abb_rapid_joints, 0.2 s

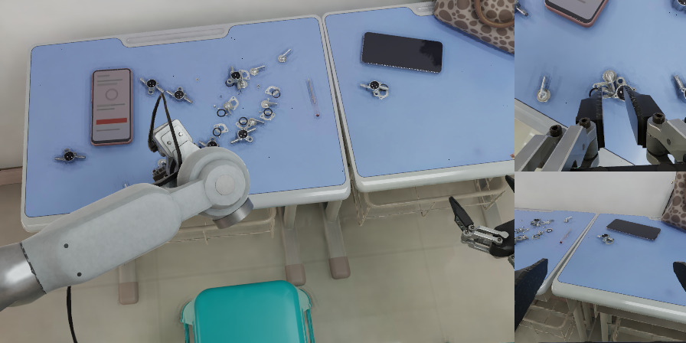R joints -101 63 72 133 41 -31 -25, 417 -335 164, 93 24 -29, 24 -97 -4, 100. L joints -24 -57 66 -101 -141 -10 -87, 571 148 64, 47 26 -84, 49 -87 1, 18. Camera 103 58 1095, 39 -6 -92, -14 -99 0
T_ROB_R: MoveAbsJ [-100.9,63.3,72.2,132.5,41.3,-31.3,-24.8], vmax, fine, tool0;
T_ROB_R: g_MoveTo 100.4;
T_ROB_L: MoveAbsJ [-24.3,-57.4,65.9,-100.6,-140.5,-10.4,-86.9], vmax, fine, tool0;
T_ROB_L: g_MoveTo 17.9;

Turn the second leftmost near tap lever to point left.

T_ROB_L: MoveAbsJ [-27.2,-60.8,68.4,-95.6,-145.6,-14.2,-87.4], vmax, fine, tool0;
T_ROB_L: g_MoveTo 16.7;
